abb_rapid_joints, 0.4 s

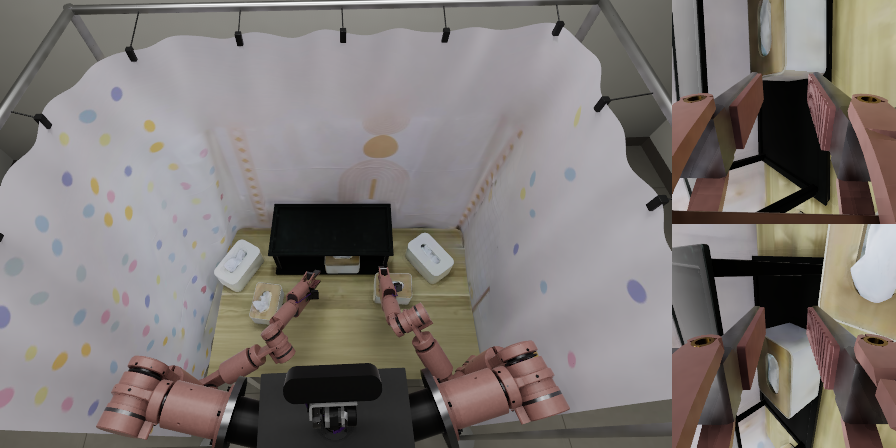R joints -89 104 64 -121 -34 80 120, 434 -177 151, 76 0 -65, -65 0 -76, 29. L joints -84 -110 149 -103 48 66 35, 432 57 140, 72 -37 -58, -62 4 -79, 31. Camera -85 -11 1402, 50 -1 -86, -4 -100 -1
T_ROB_R: MoveAbsJ [-89.0,104.3,64.3,-120.9,-33.6,80.0,120.5], vmax, fine, tool0;
T_ROB_R: g_MoveTo 28.8;
T_ROB_L: MoveAbsJ [-83.8,-110.4,148.6,-103.5,47.9,65.5,34.6], vmax, fine, tool0;
T_ROB_L: g_MoveTo 31.4;

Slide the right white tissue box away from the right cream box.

T_ROB_R: MoveAbsJ [-82.2,107.8,82.2,-125.8,-36.0,102.4,100.4], vmax, fine, tool0;
T_ROB_R: g_MoveTo 29.5;
T_ROB_L: MoveAbsJ [-83.8,-110.9,148.4,-102.9,48.3,65.9,34.2], vmax, fine, tool0;
T_ROB_L: g_MoveTo 30.6;
